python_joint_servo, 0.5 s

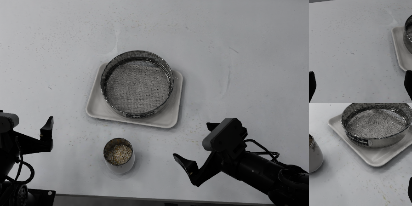R joints 58 71 -4 6 -35 5, 161 -76 119, 54 66 -53, 76 -65 -5, 104. L joints 4 5 1 -3 26 1, 172 306 144, 90 4 -43, -1 -100 -9, 105. Camera -97 -5 726, 50 4 -87, 9 -100 0
right.servo_j([1.007, 1.241, -0.074, 0.111, -0.607, 0.094])
right.gripper.move(0.104)
left.servo_j([0.067, 0.093, 0.011, -0.061, 0.454, 0.011])
left.gripper.move(0.105)

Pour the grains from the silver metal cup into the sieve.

right.servo_j([1.249, 1.561, -0.198, 0.220, -0.861, 0.060])
